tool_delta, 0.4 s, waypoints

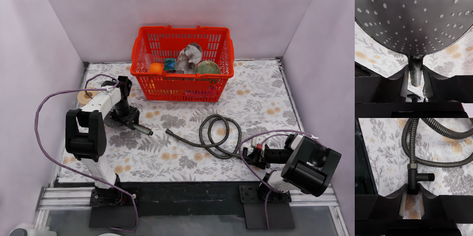R 293 923 337, -78 57 26, 31 -2 95, 26. L -225 871 487, -7 100 1, 46 2 89, 31. Camera 947, -2 86 51, 100 3 0

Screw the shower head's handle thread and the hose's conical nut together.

R507502502498505501474 L506498489497504502469
